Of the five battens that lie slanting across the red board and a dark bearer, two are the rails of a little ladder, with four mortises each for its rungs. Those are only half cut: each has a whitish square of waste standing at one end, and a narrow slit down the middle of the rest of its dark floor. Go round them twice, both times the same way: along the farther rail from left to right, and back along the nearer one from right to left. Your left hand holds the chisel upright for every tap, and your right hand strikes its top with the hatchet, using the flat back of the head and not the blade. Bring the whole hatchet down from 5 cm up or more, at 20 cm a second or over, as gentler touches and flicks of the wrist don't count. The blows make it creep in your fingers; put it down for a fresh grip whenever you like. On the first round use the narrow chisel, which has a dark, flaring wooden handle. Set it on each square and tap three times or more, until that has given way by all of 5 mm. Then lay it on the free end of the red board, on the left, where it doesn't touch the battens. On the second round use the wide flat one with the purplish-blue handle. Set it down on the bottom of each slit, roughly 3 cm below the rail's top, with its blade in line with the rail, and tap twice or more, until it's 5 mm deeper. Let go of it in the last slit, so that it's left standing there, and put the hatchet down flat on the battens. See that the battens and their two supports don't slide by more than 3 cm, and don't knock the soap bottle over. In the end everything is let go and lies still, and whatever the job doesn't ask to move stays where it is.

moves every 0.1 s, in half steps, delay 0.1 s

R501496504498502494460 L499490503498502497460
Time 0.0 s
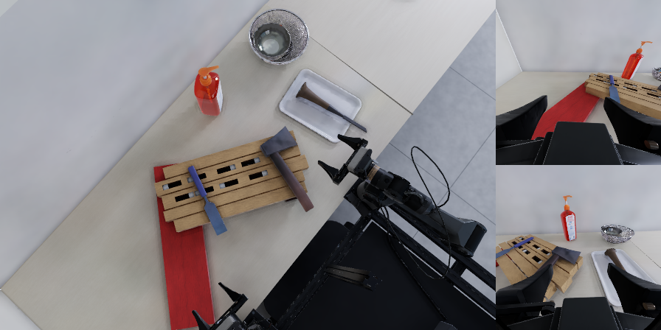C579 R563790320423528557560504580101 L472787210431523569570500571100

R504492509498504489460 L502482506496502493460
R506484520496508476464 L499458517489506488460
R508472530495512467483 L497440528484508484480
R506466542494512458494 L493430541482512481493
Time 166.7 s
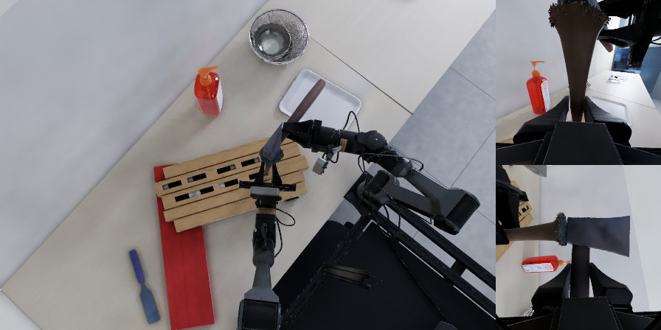C579 R524743321402506521496401510034 L516775308506500600600503494026

R497546502509498484490
R497544502507498486490
R497542502506498487490
R498538501506498487490
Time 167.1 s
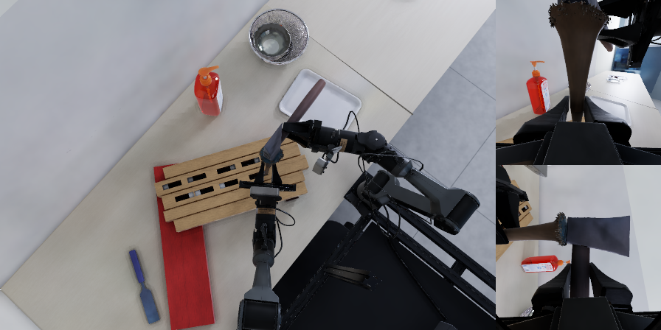C579 R524743321402506520496401509034 L516775308506500600600503494026

R500534500505498489490
R500530500505498489490
R500530500505500489490
R500528500503500491490
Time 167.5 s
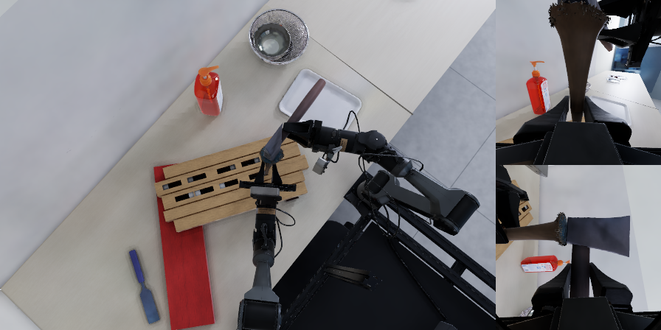C579 R524743321402506520496400509034 L516775308506500600600503494026

R500528500503500491490
R500528500503500491490
R500528500503500491490
R500528500503500491490
R500528500503500491490
R500528500503500491490
R500528500503500491490
R500528500503500491490
R501498502506500498490
R501468502508500504490
R504422499513500515490
R507378496517498525490
R508362494514498532490
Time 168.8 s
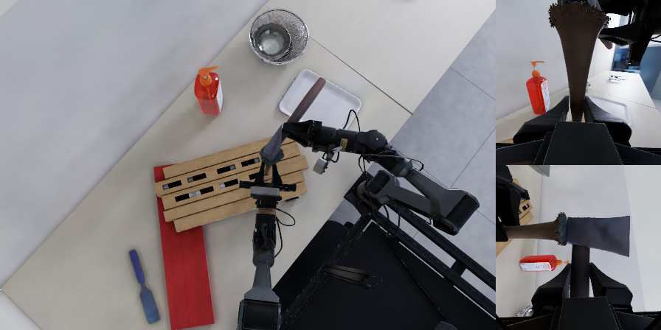C579 R524742321402506519494400504034 L516775308506500600600503494026

R513346491508500538490
R516356492500500539490
R518368491491500537490
R518380491487500535490
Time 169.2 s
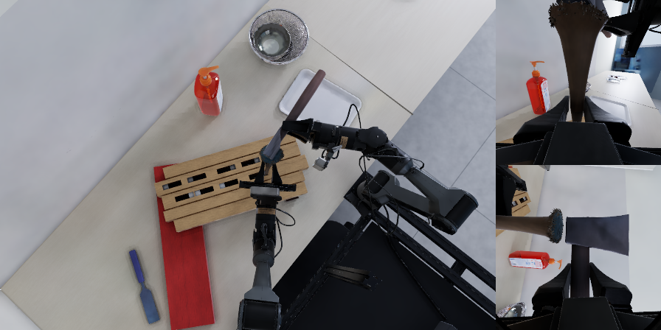C579 R523738322402504519494400492033 L516775308506500600600503494026

R515386487487498535490
R516388484486498536490
R517386486486498536490
R515396487486498533490
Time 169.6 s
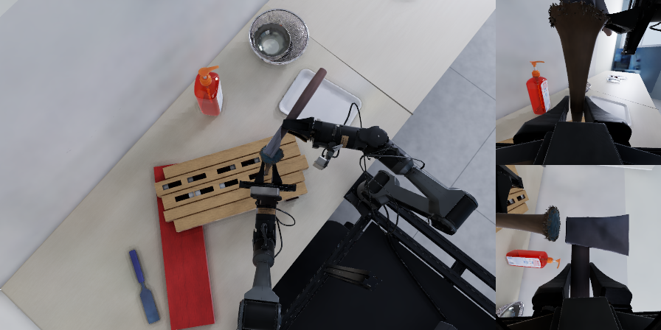C579 R523735322402503519496400492033 L516775308506500600600503494026

R513414487489498527490
R509442489491498518490
R506472494494498509490
R501494497
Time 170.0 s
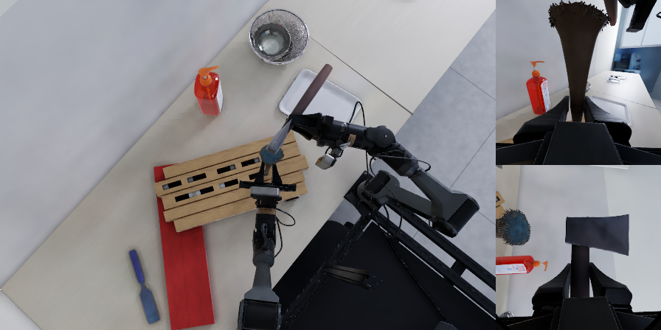C579 R525723321402491519509400496033 L516775308506500600600503494026

R497506499
R497506502
R498506504
R498506504
R498504501
R498504501
R499504503
R499504503
R499504503
R491558508494502487490
R485660513484504462490
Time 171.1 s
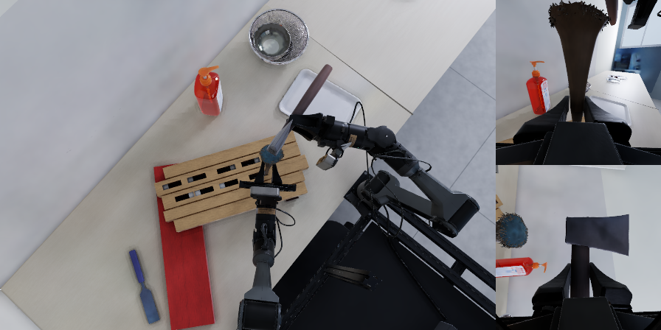C579 R525723320402490519509400498033 L516775308506500600600503494026

R486706512480504453490
R491662511486502461490
R497586507496502479490
R499544503507500486490
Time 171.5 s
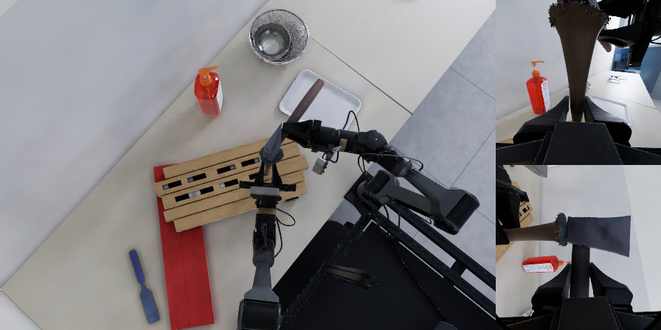C579 R524743321402507520495401510034 L516775308506500600600503494026

R498544501507500486490
R499546503507500486490
R499546503507500486490
R499544503507500486490
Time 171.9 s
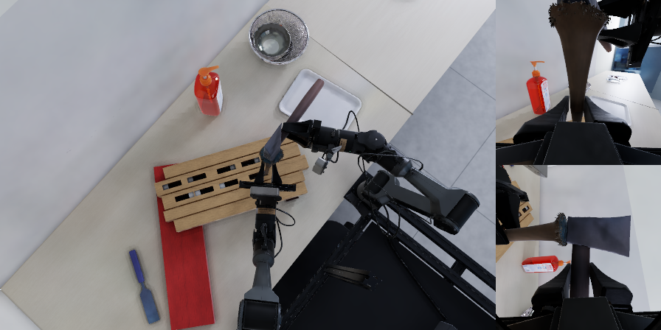C579 R523743321402507520495401510034 L516775308506500600600503494026

R499542503506500487490
R499538503504500488490
R499536503504500488490
R500534500505498489490
R500530500503498491490
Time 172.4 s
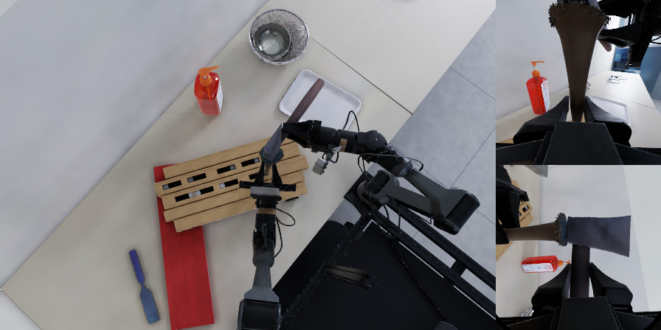C579 R524743321402506520495401509034 L516775308506500600600503494026

R500526500504498492490
R500526500504498492490
R500526500504498492490
R500526500503498491490
R500526500503498491490
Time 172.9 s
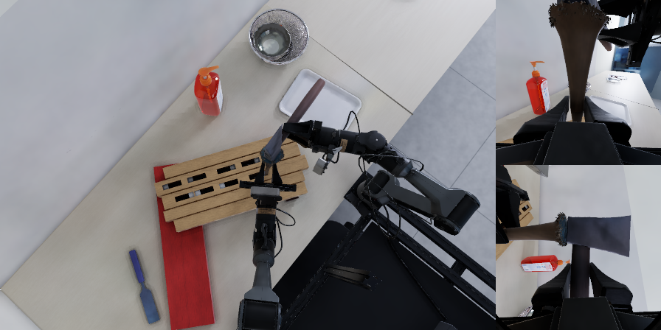C579 R524743321402506520495400508034 L517775308506500600600503494026

R500526500502498492490
R500526500503498491490
R498526501503498491490
R498526501502498492490
R498526501503498493490
R498508501505498497490
R497492499507498500490
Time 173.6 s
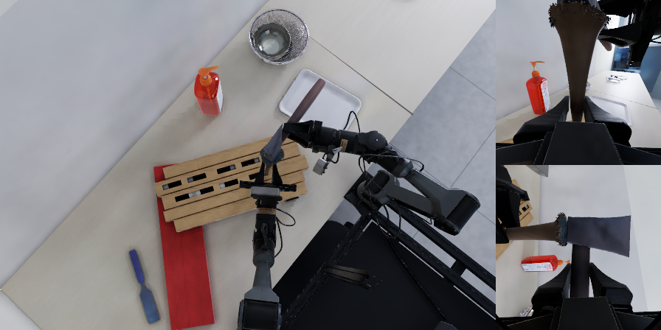C579 R524743321402506520495400508034 L517775308506500600600504494026

R498462497509498506490
R499434496512498514490 L500498500
R501410494513498520490
R500388493512498525490 L500492500504500499490
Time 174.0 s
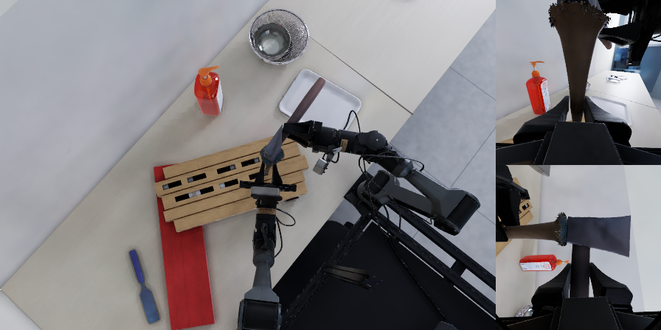C579 R524742321402506520495400504034 L517775308506500600600503494026

R501368490510496532490 L499486498
R504346488507496539490 L501480497507500500490
R508354487500496539490 L502482499507500500490
R512362485492496539490 L501482497507500500490
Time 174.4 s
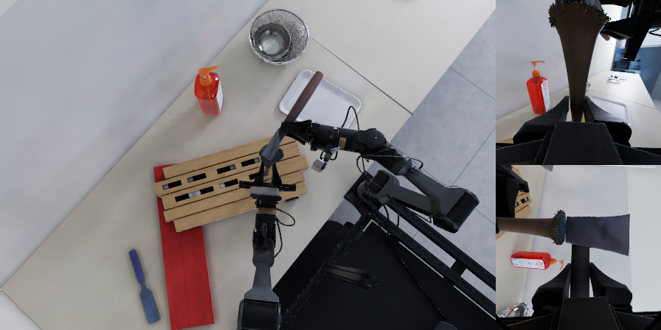C579 R522739321402505519494400493034 L516775308506500600600503494026

R509344477494492545490 L499470496512502499490
R509352477491492544490 L502470496512502499490
R508330473495490549490 L501460494514500500490
R514342474491490547490 L501460494514500500490
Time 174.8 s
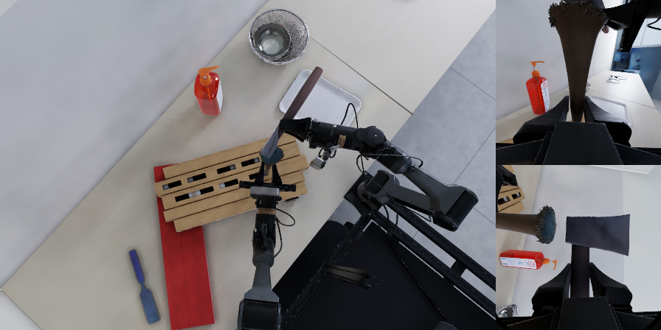C579 R521734321402501518497401488033 L516775308506500600600503494026

R516356477488490544490 L500462493514500500490
R515352473488490544490 L500454493516500499490
R510332476492490549490 L499440488519500499490
R513336477492492549490 L498440489519500499490
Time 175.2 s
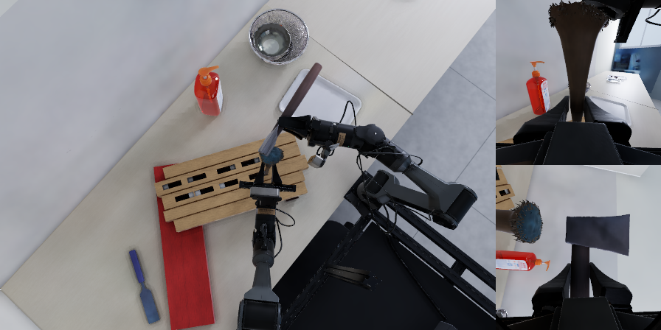C579 R519729321402496518502401486033 L516775308506500600600503494026

R520348477490492546490 L499442491519500499490
R521338481491494547490 L499426488521500498490
R523350480488492544490 L499426488521500498490
R524360479487492542490 L498430489521500498490
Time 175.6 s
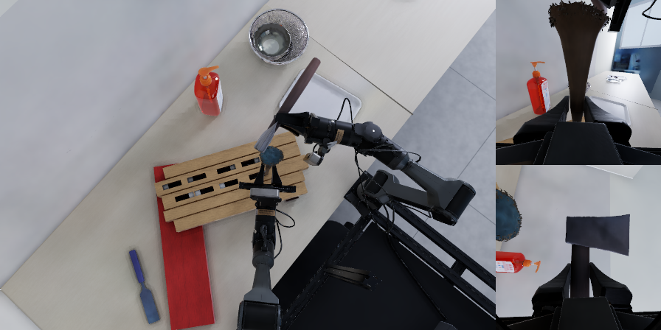C579 R517722322402490518507402483033 L516774307506499600600503494026

R527356475488490544490 L498432489521500498490
R521340491488498547490 L499428488522500500490
R522344490488498544490 L499430488521500498490
R530356484487496542490 L499434491521500498490
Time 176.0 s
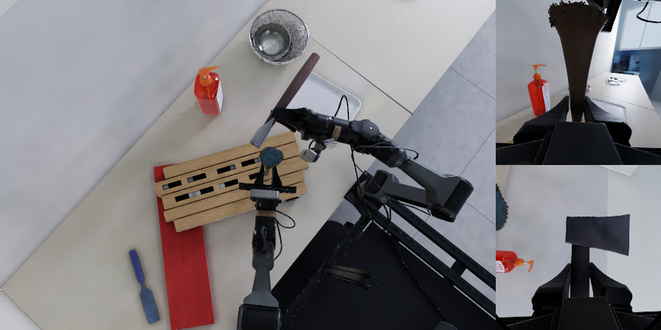C579 R514717324403486521510402481033 L516772306506498600600503494026

R529348493486500543490 L499432488521500498490
R528356488486496543490 L499434488521500498490
R531360482487494542490 L499436491521500498490
R534354482487494545490 L499434491521500498490
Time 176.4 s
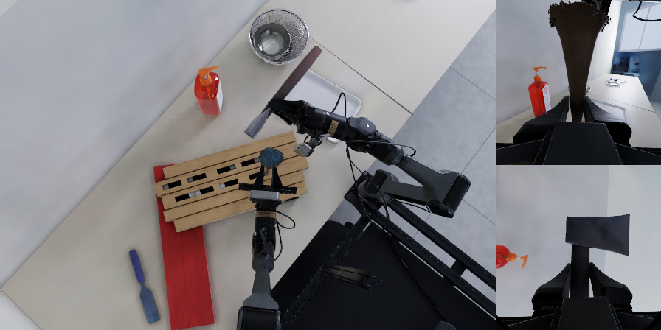C579 R513714328405485527510402480033 L516770306506496600600503494026

R535358477488492544490 L499436491521500498490
R537362473488490544490 L499436491521500498490
R525352488485498542490 L499438491519500499490
R525354483486496541490 L499440491519500499490
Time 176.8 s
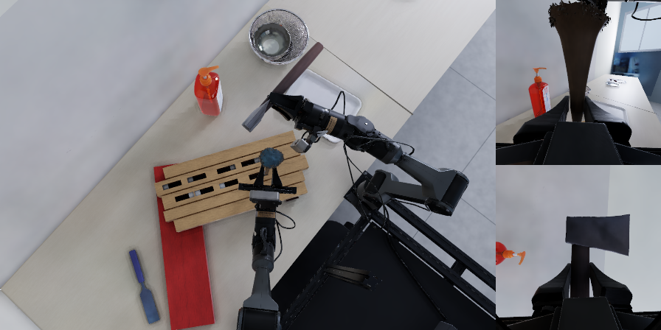C579 R512712331407484532510402481033 L516769306506496600600503494026

R530360477487492542490 L499440491519500499490
R525352488485498542490 L500448493516500499490
R527354482486496543490 L499464496512500499490
R532356476488494544490 L502480499507500500490
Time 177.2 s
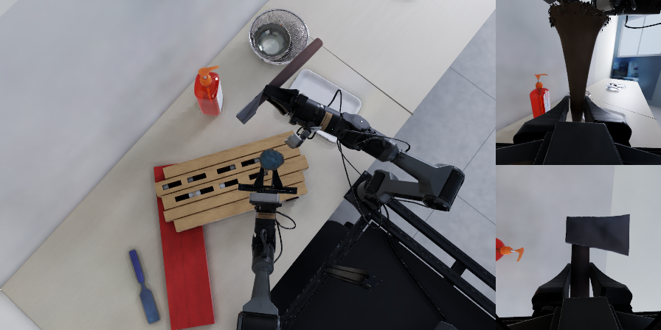C579 R509709335409487539507402483033 L516763305506490599600503494026

R540364463491488544490 L501490502
R541364458492484546490 L501496502
R542362455495482547490 L501496502
R544358454496482548490
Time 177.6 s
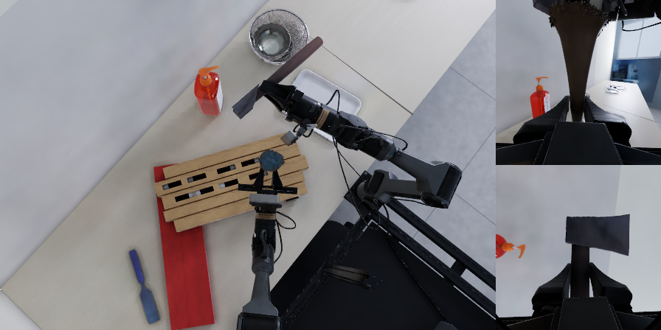C579 R508709337410489543505401486033 L516762304506488599600503495026

R539368454498484544490
R529382468500490536490
R496416486491500516490
R458458506483508492490
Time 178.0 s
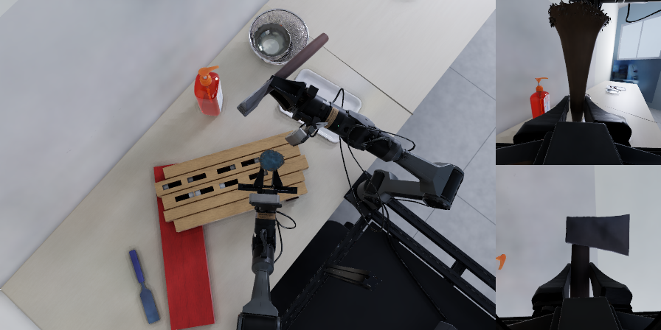C579 R512694333412475540522403489033 L516761305506488599600503495026

R428510500476506471490
R411550492473500456490
R427560491479496461490
R434558470485488464490
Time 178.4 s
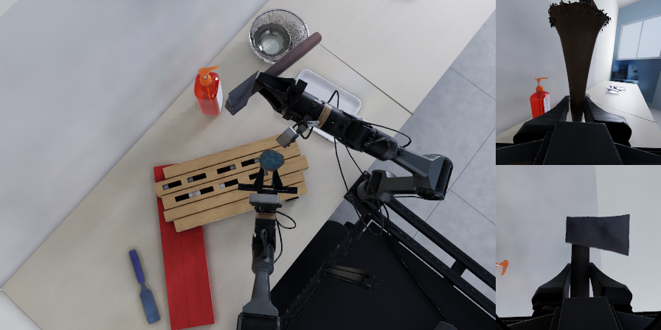C579 R503691331410490543511401500033 L516761305506488599600503495026

R442542452492482470490
R457520454497484478490
R462512439499478481490 L490502499500498500490
R463514434499476481490 L479502497500496500490
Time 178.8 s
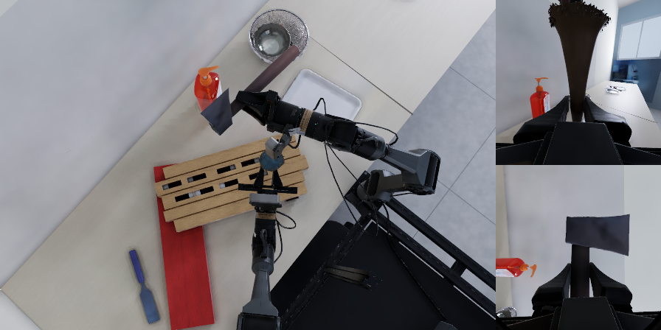C579 R495701324407512535490401509033 L516761305506488599600503495026

R467512440501478483490 L476502497
R470524438500476478490 L453502491498490501490
R475538437498476475490 L434504484497484499490
R489554452498482468490 L417508476496480498490
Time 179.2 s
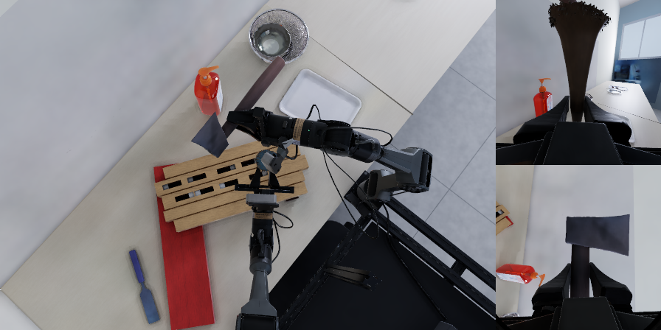C579 R491705314406525522477403508033 L512761304503487599600504497026

R504568466494488463490 L409514472494478499490
R512562485495494467490 L407516469494478499490
R514554496497498473490 L407514469493478497490
R506530501499500484490 L412514465493478497490
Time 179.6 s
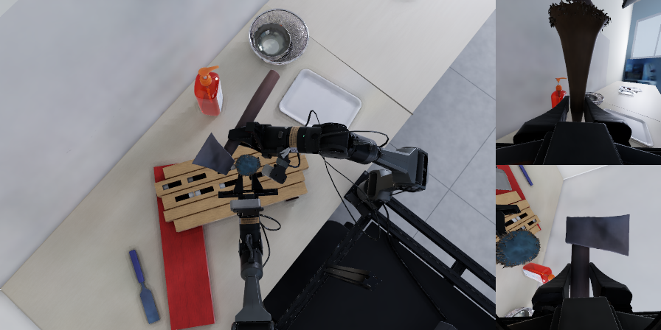C579 R493715307412545514456410509033 L498761301492488599600504508026

R501512504501502494490 L423514467493480497490
R494502506 L441518472493486497490
R492496506 L451526477493488497490
R492496506 L459530482492490496490
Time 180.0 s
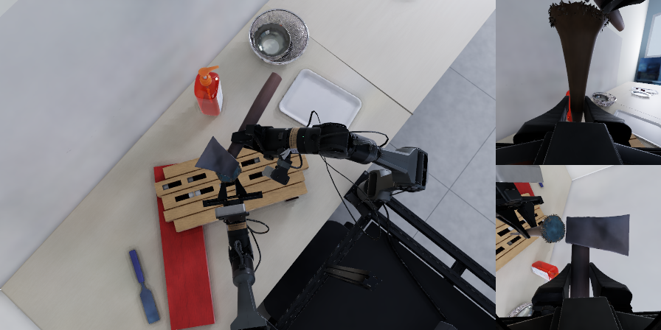C579 R494718307414550513451413510033 L486760296483489598598504518026

R492496506 L467530486492492496490
R492496506 L478524488493494497490
R493496504 L486526493493496497490
R495496503 L491530497492498496490
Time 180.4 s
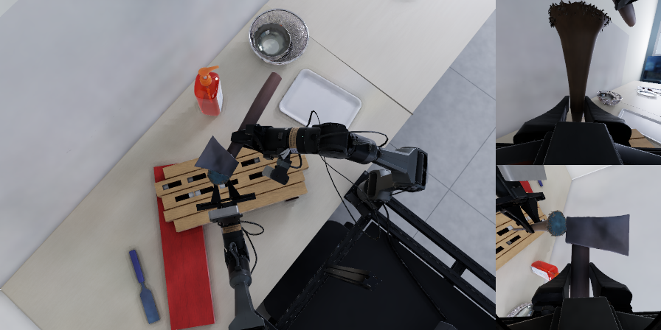C579 R494718307414549514451413509033 L482762295479491597598504522026

R497498502 L490534499491498497490
L491538501491498497490
L492540503491498497490
L494542502491498497490
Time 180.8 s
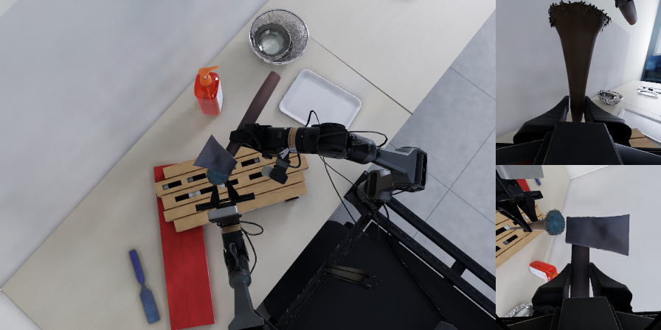C579 R493718308414548514453412509033 L481763295478491597597504522026

L494538502491498497490
L494532502491498497490
L494528499493498497490
L494528499493498497490
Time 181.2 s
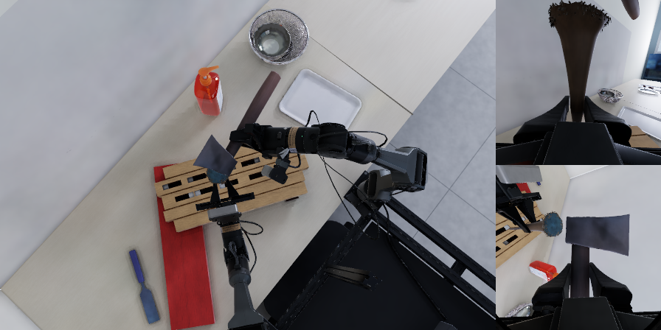C579 R493718308414548514453412509033 L481765295478493597597504522026

L494526499493498497490
L494526499493498497490
L496522498494498499490
L496516498
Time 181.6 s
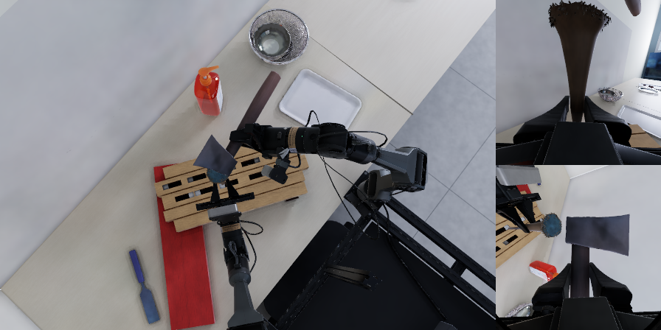C579 R493718308414548514453412509033 L481767295478495597597504522026

L496510498
L497504499
hold
hold
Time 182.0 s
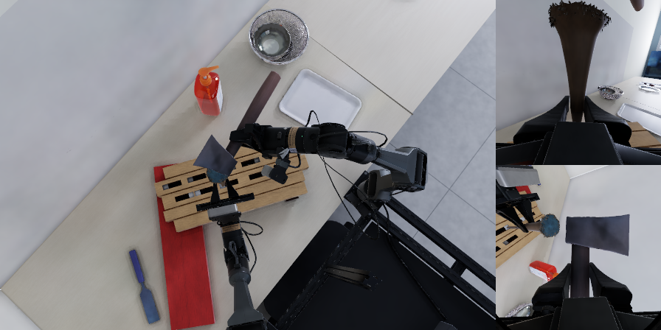C579 R493718308414548514453412509033 L481769295478496597597503522026

hold
hold
R493500500501500504490
R485500503501500512490
R470500506504500524490 L498504501
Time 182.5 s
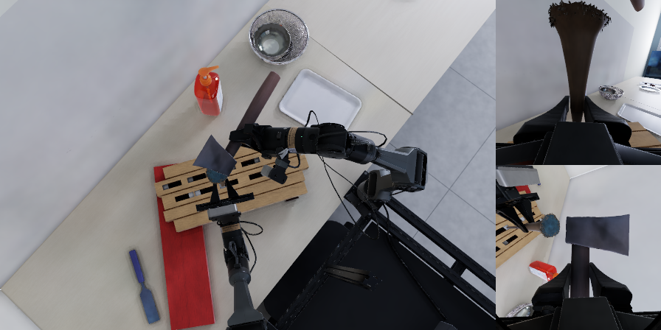C579 R492718308413548514453412509033 L481769295477496597597504523026

R464496507506500534490 L497506502501502502490
R476486504505500533490 L497504502
R483478504507500539490 L499508503501502502490
R491472504508500548490 L503510505498502501490
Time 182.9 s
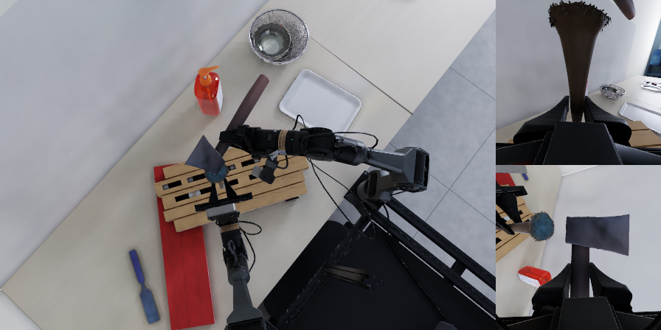C579 R486723309408537515463407508033 L479770295477497597597504524026

R499470503511500555490 L504514507
R506470501509500557490 L506514508498504501490
R511468498507498543490 L504510507
R518466495506498537490 L504502507
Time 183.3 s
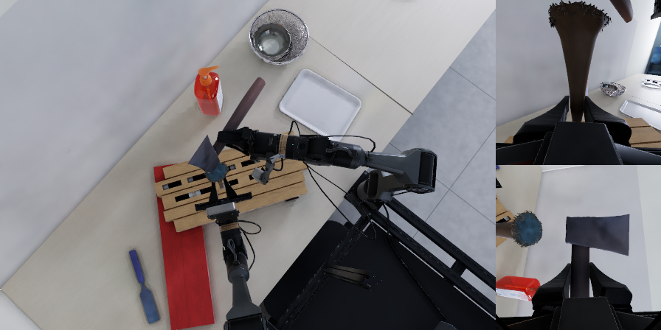C579 R484726310403515517485401504033 L479774296477499597597504523026

R526464495506498534490 L503500505501502502490
R528464495507500536490 L503502505
R524462496506500527490 L503500505
R521464498506500523490 L503502505
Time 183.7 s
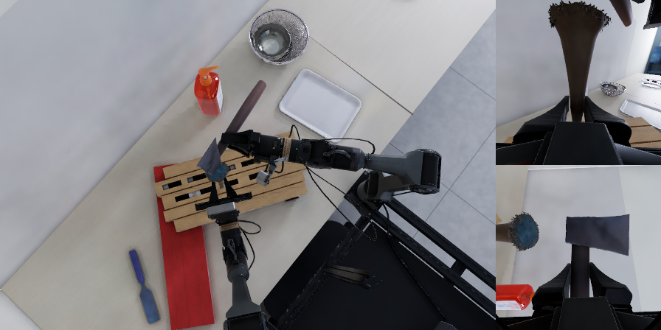C579 R485726309401501516499400501033 L479774296477499597597505523026

R519466499503500519490 L503502505
R518466498501500516490 L503502505
R513468498502500513490 L503502505
R512468499502500511490 L503502505
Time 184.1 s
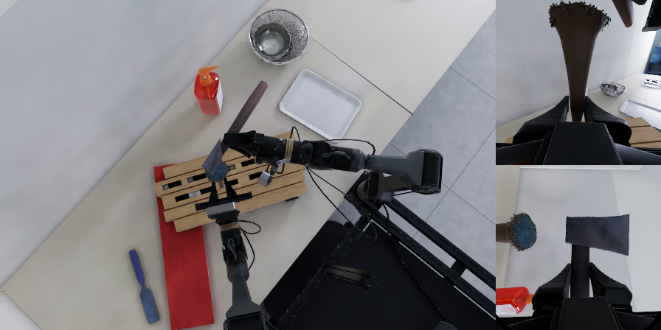C579 R486726309401496516504400500033 L479774296477499597597505523026

R512468499501500509490 L502502503
R512470499501500509490 L504502502
R510472501501500509490
R507478500502502506490
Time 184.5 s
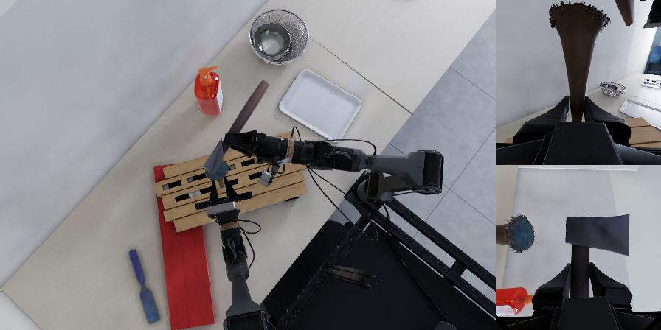C579 R487724309401494515506400500033 L479774297477498597597505523026

R504486502
R501494502
hold
hold
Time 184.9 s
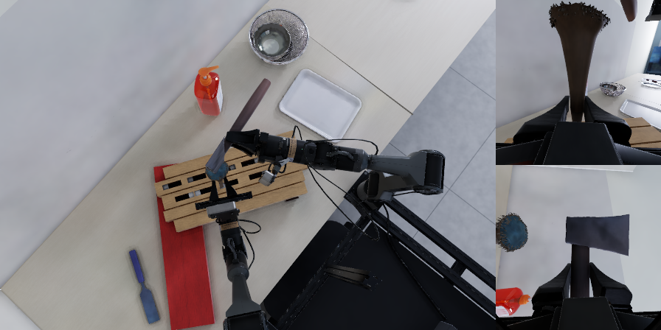C579 R488722309402491516509400499033 L480774297477498597597505523026

hold
R488558503497500488490
R477664508494500466490
R478714510494500456490
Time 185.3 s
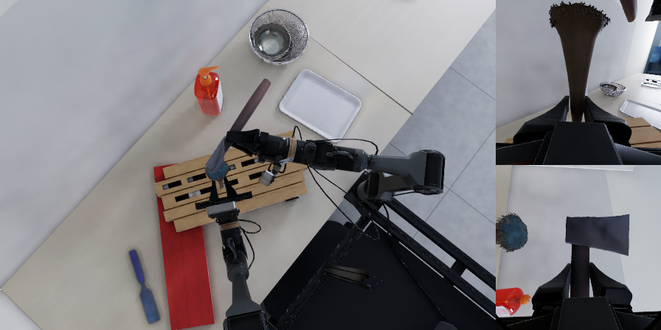C579 R488723309402492516508400500033 L480774297477498597597505523026

R481684508495500460490
R487622509497500471490
R494554506500502486490 L500496500
R496548505506500484490 L500492500
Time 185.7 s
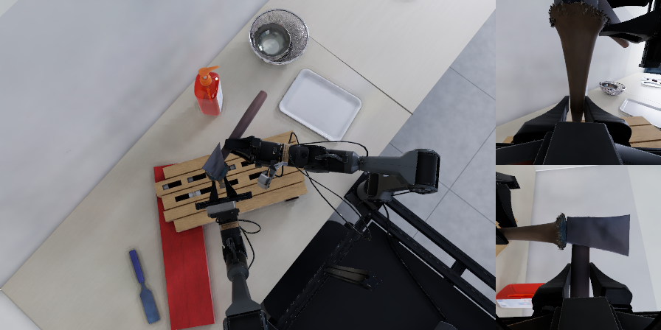C579 R486742310401505516496400505034 L479775297477500597597505523026

R496550505506500484490 L500492500
R496550505502500484490 L500494500
R496548505503502486490 L500494500
R496546505503502486490 L500494500
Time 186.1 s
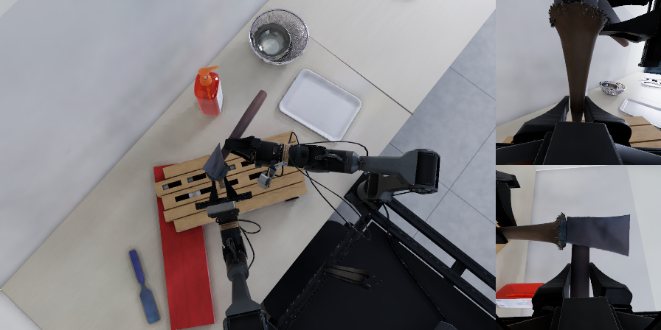C579 R486742310401504516496400504034 L479775297477500597597505523026

R496544505503502486490 L500494500
R497542502503500486490 L499494498
R497540502501500487490 L499494498
R497538502501500487490 L499496498
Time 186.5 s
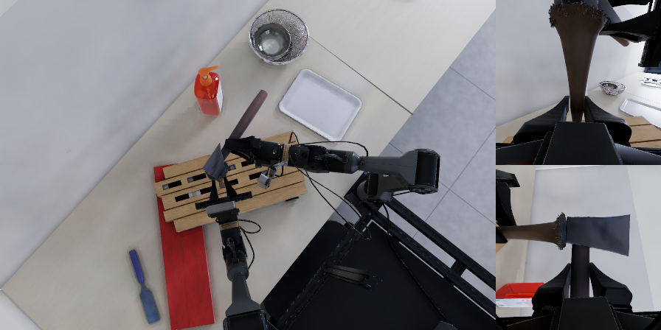C579 R486742310401504516497400504034 L479775297477500597597505523026

R497536502501500487490 L502496499
R497534502502500489490 L502496499
R498532501502500489490 L500496500
R498530501502500489490 L499496498
R499530503502500489490 L499496498
R499528503502500492490 L502496499
R498526501502500492490 L502496499
R498524501502500492490 L500496500
R498522501502500492490
R498520501502500492490
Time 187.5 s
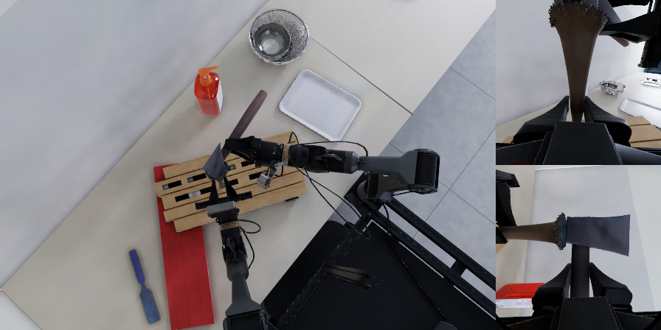C579 R486742310401504516497400504034 L479775297477500597597505523026

R498520501503500493490
R498520501503500493490
R498518501503500493490
R501516502501500494490
R501514502
R501514502
R500514500
R501514502
R500514500
R500514500
R501514502
R501514502
R500514500
R501514502
R501486502503500501490 L502502499
R501456502503500508490 L500508500
R503432501503502512490 L500506500
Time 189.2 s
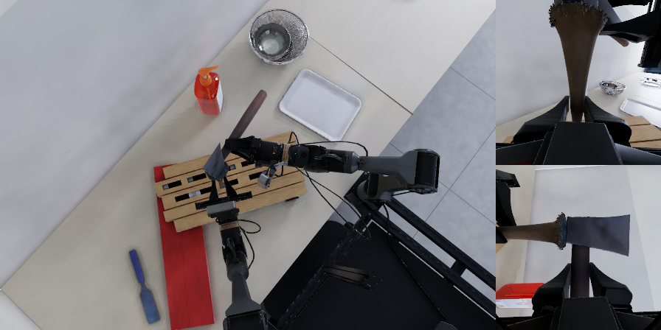C579 R486742310401504516496400503034 L479775297477500597597505523026

R506412501502502518490 L500506500
R507398500503500522490 L499506498
R510386501500500529490 L502506499
R512386499498500533490 L502506499
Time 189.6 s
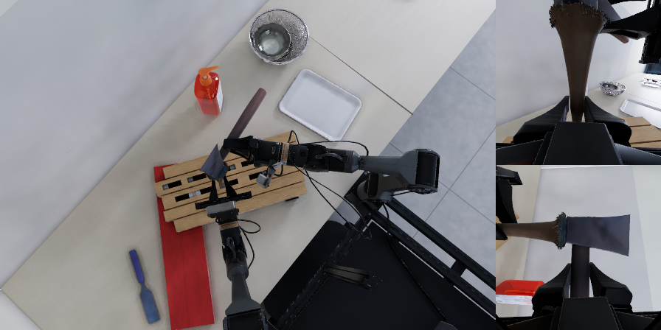C579 R486741310402508516492400499034 L479775297477499597597505523026

R514380500497500536490 L502506499
R517372501497500538490 L502506499
R517366501495500539490 L502504499
R519362499495502542490 L502504499
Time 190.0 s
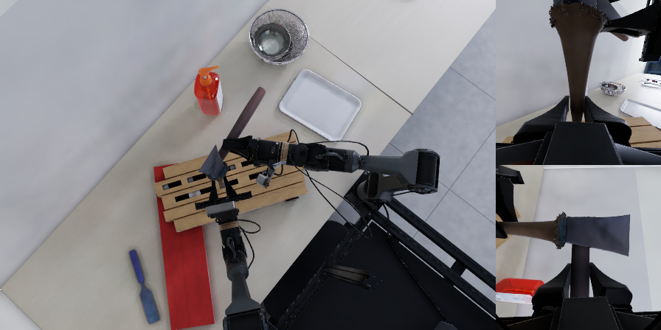C579 R486741310402509516490401498034 L479775297477499597597505523026

R520358501494502545490 L500504500
R522354500492500546490
R522354500492500546490
R522356497491500547490
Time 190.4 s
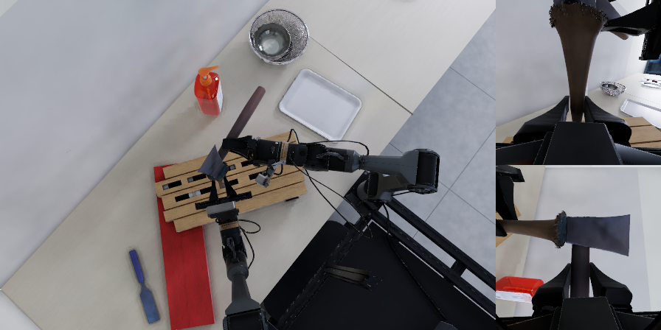C579 R485741310402510516489401496034 L479775297477499597597505523026

R522356497491500547490
R523356499492500549490
R522356497491500547490
R522356497491500547490
